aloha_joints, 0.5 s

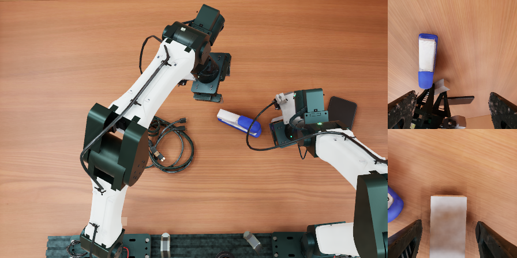R joints 6 90 38 -16 -5 -10, 309 -205 21, 38 12 -92, 29 -96 0, 53. L joints -29 126 112 -64 22 -104, 389 -36 126, 0 -43 -90, 96 -27 12, 70. Camera 20 24 888, 32 2 -95, -1 -100 -2
[-0.509, 2.192, 1.961, -1.116, 0.392, -1.817, 0.80, 0.107, 1.572, 0.670, -0.277, -0.083, -0.183, 0.61]

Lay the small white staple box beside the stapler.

[-0.509, 2.192, 1.961, -1.116, 0.392, -1.817, 0.81, 0.104, 1.327, 0.675, -0.280, -0.090, -0.181, 0.61]
